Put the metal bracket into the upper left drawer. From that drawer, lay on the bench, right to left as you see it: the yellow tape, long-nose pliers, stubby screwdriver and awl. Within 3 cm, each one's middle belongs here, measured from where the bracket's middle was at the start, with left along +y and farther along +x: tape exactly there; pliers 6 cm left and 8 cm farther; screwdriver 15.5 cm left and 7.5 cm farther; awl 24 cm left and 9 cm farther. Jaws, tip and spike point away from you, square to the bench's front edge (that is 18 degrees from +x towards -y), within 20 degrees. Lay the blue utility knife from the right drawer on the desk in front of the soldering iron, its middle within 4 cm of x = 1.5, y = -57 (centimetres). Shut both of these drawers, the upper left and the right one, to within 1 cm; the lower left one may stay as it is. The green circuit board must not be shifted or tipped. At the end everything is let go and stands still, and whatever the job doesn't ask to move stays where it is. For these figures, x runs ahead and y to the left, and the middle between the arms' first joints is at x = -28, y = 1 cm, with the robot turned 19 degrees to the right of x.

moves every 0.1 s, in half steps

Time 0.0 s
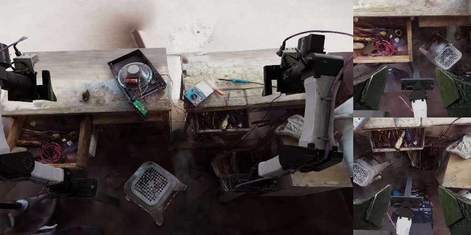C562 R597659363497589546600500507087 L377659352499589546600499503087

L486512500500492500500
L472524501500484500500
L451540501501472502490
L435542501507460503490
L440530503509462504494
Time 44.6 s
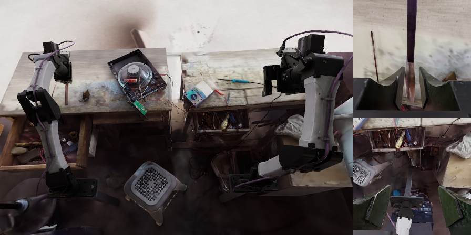C562 R597659363497589546600500507087 L352722421480589541598517512026

L500556514496500500490
L500534512
L501530513500502500490
L504530514
L504530514499502498490
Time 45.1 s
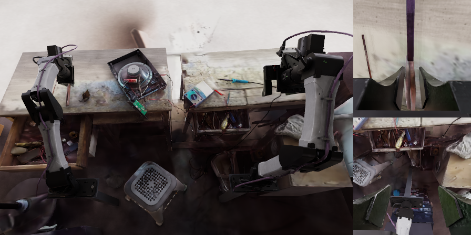C562 R597659363497589546600500507087 L351730422479590538598518512026

L503522512499502498522
L505512508499502498522
L507504500499502498520
L510502496
L508492497
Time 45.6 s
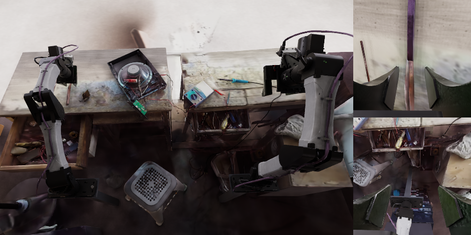C562 R597659363497589546600500507087 L351731424479589539598518512047

L506482498502502499500
L506482498
L506488494
L506488494
L506488494
L507488496
L507488496
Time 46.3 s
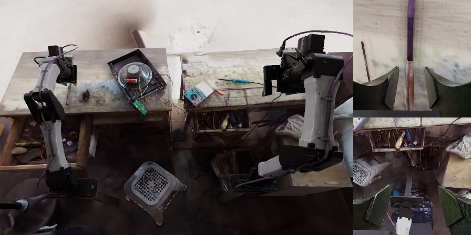C562 R597659363497589546600500507087 L351731424479589540598518512047

L507486496
L507486496
L504480500
L503482501
L501484502
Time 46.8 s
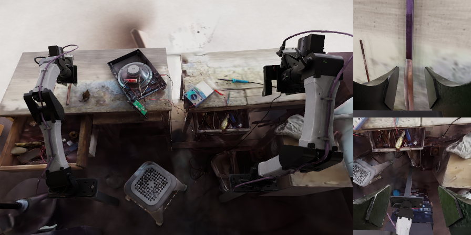C562 R597659363497589546600500507087 L352730424479589539598518512047

L500488500
L500494500
hold
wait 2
L500478500503500501500
L499456503507500500500
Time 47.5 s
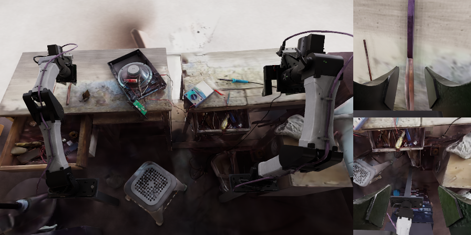C562 R597659363497589546600500507087 L351728424479589540598518512047

L498410504517502504511
L497372507524502504511
L484382482520510506509
L473412461513518506500
L471464459503520505500
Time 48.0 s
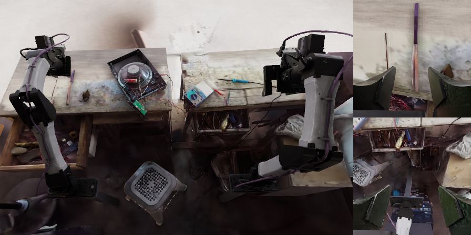C562 R597659363497589546600500507087 L352707420479584549598519509060

L457496459500522504500
L445516452498526504500
L445520436493530504500
L453502459500526504500
L456490464504528507500
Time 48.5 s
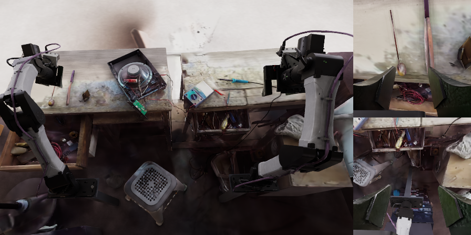C562 R597659363497589546600500507087 L344709406484588546598520496060

L460492459504532507500
L455502441499534506500
L458504456500528504500
L455504455499528506500
L458508449499532506500
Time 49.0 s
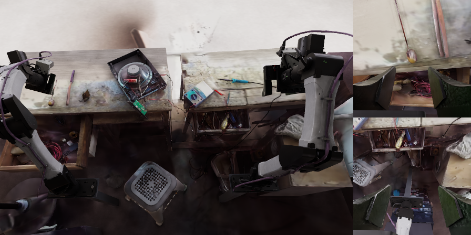C562 R597659363497589546600500507087 L338708395489589545596522480060

L456510435496536505500
L462506448498530504500
L462504448498530504500
L467510441495532503500
L465516423489536502500
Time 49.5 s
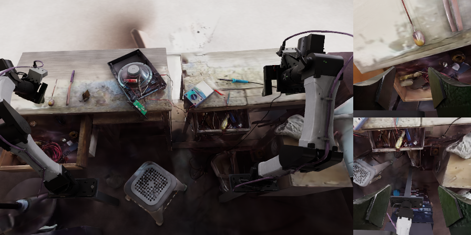C562 R597659363497589546600500507087 L330708383493589544590525465060

L470516434491528501500
L473516432490530499500
L477518427489534498500
L473520413486536497500
L479518426489528498500
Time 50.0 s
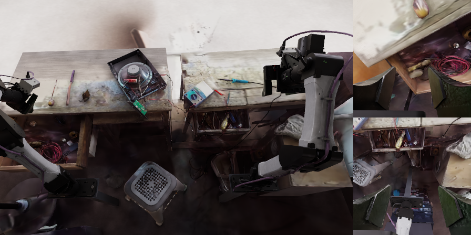C562 R597659363497589546600500507087 L321708370495591541583526451060

L480518425489530498500
L485520424488534496500
L477520412486536497500
L483520425488528496500
L486524426487530494500
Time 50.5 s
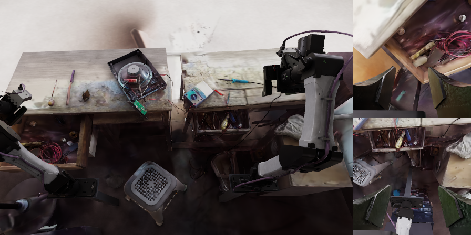C562 R597659363497589546600500507087 L314709357498593536574526438060

L488528425487534494500
L482532416487536494500
L483554421484534494500
L488576437484536494500
L501576457487532491500
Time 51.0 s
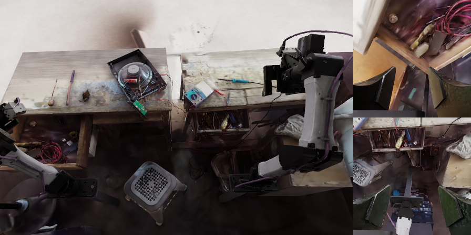C562 R597659363497589546600500507087 L308712346501595530561524424060

L503594475487526491500
L497612488487520491500
L495634496487518491500
L494614494488512493500
L493608497491512496500
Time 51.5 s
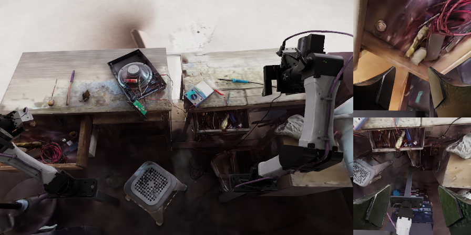C562 R597659363497589546600500507087 L308726345505596526553519417060

L493604500492512498500
L496612500492512498500
L500608496490512495500
L501598494490510495500
L502586496491510496500
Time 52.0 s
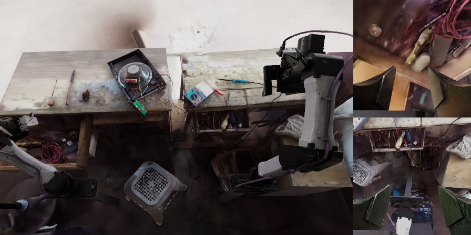C562 R597659363497589546600500507087 L305737346505597525549520415060

L506580494491508496500
L509578492490508495500
L512574490488508493500
L514572489488508493500
L515568486490506492500
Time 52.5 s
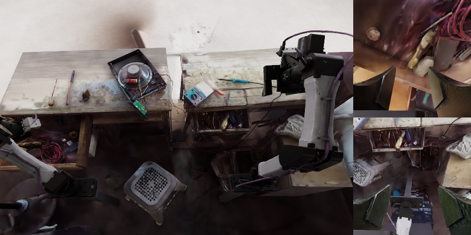C562 R597659363497589546600500507087 L304742348504597524546520413060

L515566486490506492500
L516570485490506492500
L518566484489506490500
L520562483489504490500
L521556482489504490500
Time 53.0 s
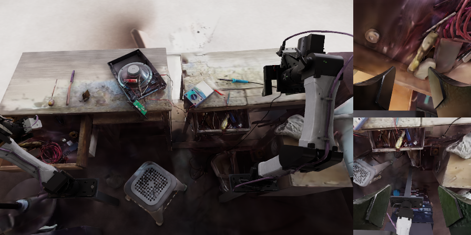C562 R597659363497589546600500507087 L303745348504597525545520413060

L520552483490504492500
L521552482489504490500
L521552482489504490500
L520546483490502492500
L513528487494502494500
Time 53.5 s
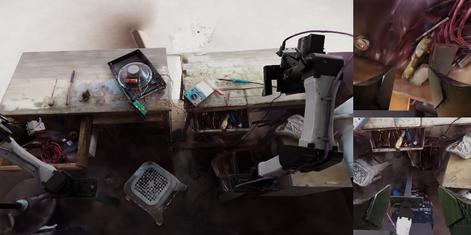C562 R597659363497589546600500507087 L306751346507598521544515412060

L504510495
hold
hold
hold
L496516500
L494534502
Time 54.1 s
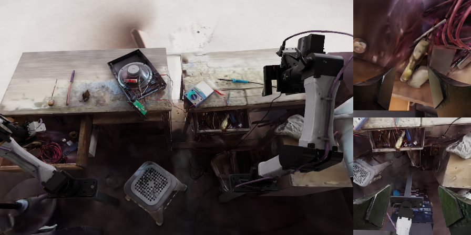C562 R597659363497589546600500507087 L306753346508598520544515411060

L494530502
L496518500
L494500502
L494496502
L494516502
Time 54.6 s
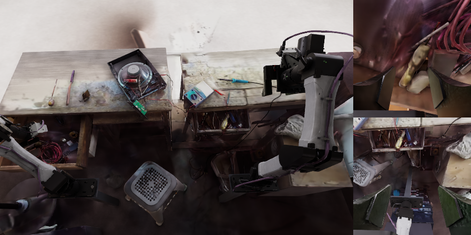C562 R597659363497589546600500507087 L306756346508598520544515411060

L493538504
L495540503
L495530503
L495506518505498504500
L495496529507498507500
